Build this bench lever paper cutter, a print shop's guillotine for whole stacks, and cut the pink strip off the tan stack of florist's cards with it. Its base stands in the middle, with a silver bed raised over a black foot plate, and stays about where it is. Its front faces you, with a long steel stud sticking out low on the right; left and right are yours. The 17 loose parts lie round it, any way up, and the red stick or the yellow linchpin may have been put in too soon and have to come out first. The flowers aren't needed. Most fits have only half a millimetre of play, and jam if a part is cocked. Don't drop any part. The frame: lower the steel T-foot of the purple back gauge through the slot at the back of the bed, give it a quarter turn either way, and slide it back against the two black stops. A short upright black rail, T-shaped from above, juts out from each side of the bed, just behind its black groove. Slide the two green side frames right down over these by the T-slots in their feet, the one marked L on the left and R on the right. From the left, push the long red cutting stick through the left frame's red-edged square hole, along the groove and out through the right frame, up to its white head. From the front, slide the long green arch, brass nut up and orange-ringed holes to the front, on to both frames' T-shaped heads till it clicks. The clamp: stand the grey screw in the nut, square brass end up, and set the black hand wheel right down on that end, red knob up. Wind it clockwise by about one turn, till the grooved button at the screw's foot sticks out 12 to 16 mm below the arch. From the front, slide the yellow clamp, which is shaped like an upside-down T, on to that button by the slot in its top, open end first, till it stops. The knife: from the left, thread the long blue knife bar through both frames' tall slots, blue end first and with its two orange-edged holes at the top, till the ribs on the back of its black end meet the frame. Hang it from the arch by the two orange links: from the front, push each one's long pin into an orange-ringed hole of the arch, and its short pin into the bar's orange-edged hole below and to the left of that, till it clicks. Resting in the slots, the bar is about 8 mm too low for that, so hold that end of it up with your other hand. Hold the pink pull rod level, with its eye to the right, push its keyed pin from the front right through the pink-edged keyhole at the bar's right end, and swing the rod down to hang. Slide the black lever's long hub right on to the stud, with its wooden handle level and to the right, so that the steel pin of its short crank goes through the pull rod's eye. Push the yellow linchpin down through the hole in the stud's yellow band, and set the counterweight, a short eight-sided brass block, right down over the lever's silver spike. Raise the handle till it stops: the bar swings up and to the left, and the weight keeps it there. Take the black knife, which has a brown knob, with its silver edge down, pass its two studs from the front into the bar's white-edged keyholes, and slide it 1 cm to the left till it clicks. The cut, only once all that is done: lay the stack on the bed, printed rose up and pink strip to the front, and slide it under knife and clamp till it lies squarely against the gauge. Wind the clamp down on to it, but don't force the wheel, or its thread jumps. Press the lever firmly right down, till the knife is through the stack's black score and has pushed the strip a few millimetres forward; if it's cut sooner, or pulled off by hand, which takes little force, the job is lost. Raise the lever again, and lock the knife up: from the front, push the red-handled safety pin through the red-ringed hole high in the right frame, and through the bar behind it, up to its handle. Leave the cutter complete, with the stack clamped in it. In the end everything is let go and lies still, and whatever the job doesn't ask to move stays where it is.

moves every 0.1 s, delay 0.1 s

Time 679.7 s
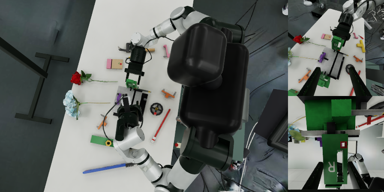C577 R484768329478527406597500477059e550715394 L482743293496569573599492513069e525721203

R500503499
R500503499
R500504499
R500504499
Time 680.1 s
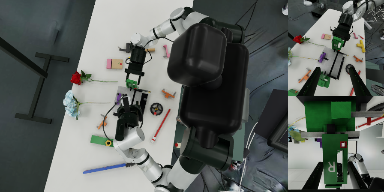C577 R484769328478526406597500477059e550715393 L482743293496569573599492513069e525720203

R500503499
R500503499
R500503499
R500503499
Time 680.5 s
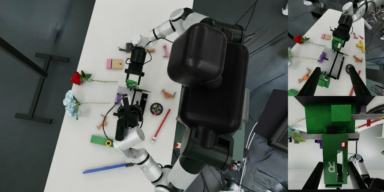C577 R484770328478527406597500477059e549716392 L482743293496569573599492513069e525720203

R500503499
R500503499
R500503499
R500503499
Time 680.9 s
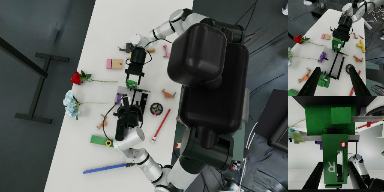C577 R484771328478527406597500477059e549716391 L482743293496569573599492513069e525720203

R500504499
R500504499
R500503499
R500503499
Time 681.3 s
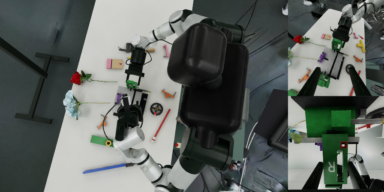C577 R484772328478527406597500477059e548717390 L482743293496569573599492513069e525720203

R500503499
R499503499
R500503499
R500503499
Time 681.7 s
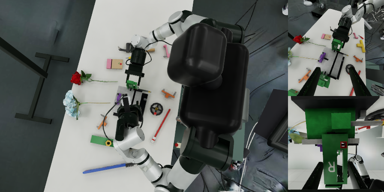C577 R484773328478526406597500477059e548718389 L482743293496569573599492513069e525720203

R500503499
R499503499
R499503499
R500503499
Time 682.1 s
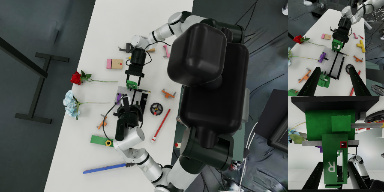C577 R484775328478526406597499477059e548718389 L482743293496569573599492513069e525720203

R500503499
R500502499
R499502499
R499502499
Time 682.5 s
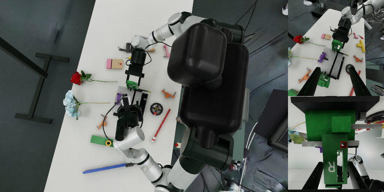C577 R484775328479526406598500478059e547718388 L482743293496569573599492513069e525720203

R500502499
R500502499
R499502499
R499502499
R500502499
R500501499500500500514
R500500500500500500512
